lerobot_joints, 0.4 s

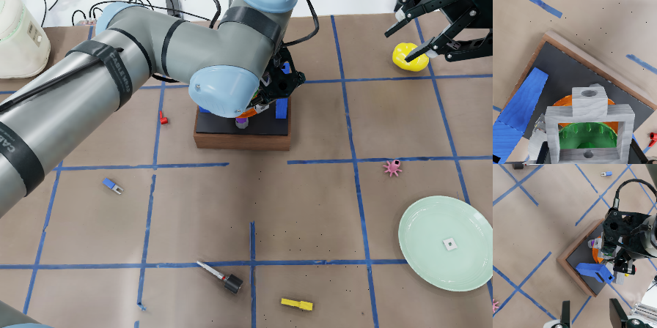R joints 79 -96 87 -88 -62 -149, 515 -215 438, 18 44 -88, 61 65 45, 38. L joints -115 -120 -76 -65 103 125, 631 -4 200, 23 13 -97, -52 86 -1, 70. Camera 177 -28 802, 42 4 -91, -1 -100 -5
{"right_j1.pos": 78.5, "right_j2.pos": -96.0, "right_j3.pos": 87.1, "right_j4.pos": -87.5, "right_j5.pos": -61.9, "right_j6.pos": -149.2, "right_grip.pos": 43, "left_j1.pos": -114.8, "left_j2.pos": -120.1, "left_j3.pos": -76.4, "left_j4.pos": -64.8, "left_j5.pos": 102.8, "left_j6.pos": 125.4, "left_grip.pos": 79}

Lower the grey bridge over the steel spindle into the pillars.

{"right_j1.pos": 78.5, "right_j2.pos": -96.0, "right_j3.pos": 87.1, "right_j4.pos": -87.5, "right_j5.pos": -61.9, "right_j6.pos": -149.2, "right_grip.pos": 44, "left_j1.pos": -114.8, "left_j2.pos": -120.4, "left_j3.pos": -76.8, "left_j4.pos": -64.0, "left_j5.pos": 102.8, "left_j6.pos": 125.4, "left_grip.pos": 65}
